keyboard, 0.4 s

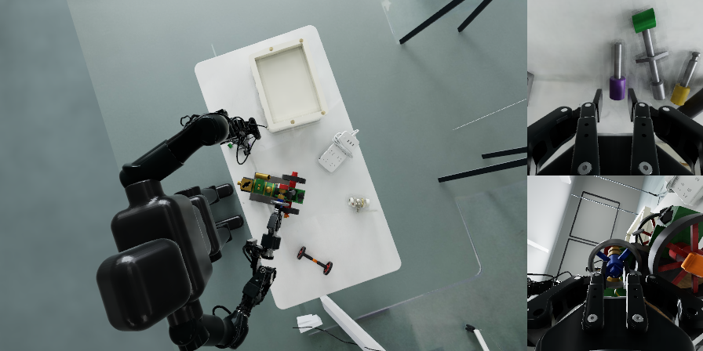R 59 1217 -75, 22 -1 98, 26 96 -5, 24. L -72 1376 194, 18 98 -10, -31 15 94, 34. Camera 1414, 0 100 4, 100 0 0

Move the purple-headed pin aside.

R> x4 L> d1 f9
